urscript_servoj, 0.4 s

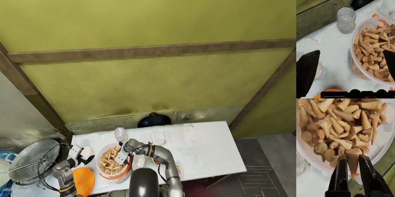R joints -97 -9 57 17 -2 14 74, 258 157 232, 10 47 -88, 41 79 46, 15. L joints 19 84 63 6 -33 54 -82, 235 342 289, 70 -41 -58, -49 -87 3, 82. Camera -81 0 1132, 66 -1 -75, -1 -100 1
servoj([-1.6878, -0.1546, 1.0015, 0.2909, -0.0365, 0.2391, 1.2939]) # right
rq_move(208) # right
servoj([0.3375, 1.4642, 1.0971, 0.1067, -0.5682, 0.9350, -1.4394]) # left
rq_move(0) # left

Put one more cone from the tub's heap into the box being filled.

servoj([-1.3531, -0.6174, 0.8412, -0.2288, 0.1508, 0.5887, 1.3973]) # right
rq_move(255) # right
